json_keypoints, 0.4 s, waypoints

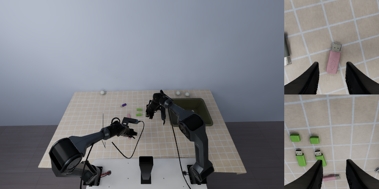R 369 -30 80, 2 31 -95, -100 4 -1, 33. L 232 104 60, 25 -15 -96, -24 -97 9, 33. Camera -70 9 866, 62 0 -78, -1 -100 -1
{"right": {"points": [366.8, -66.8, 194.2, 395.9, -30.7, 80.3, 342.5, -28.5, 79.9]}, "left": {"points": [201.7, 122.1, 174.4, 225.4, 78.6, 61.9, 238.3, 129.8, 57.3]}}

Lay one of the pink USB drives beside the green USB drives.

{"right": {"points": [367.9, -65.9, 182.2, 395.8, -30.3, 67.7, 341.5, -28.4, 68.0]}, "left": {"points": [182.3, 122.1, 173.0, 208.0, 80.1, 60.3, 229.4, 129.5, 59.7]}}
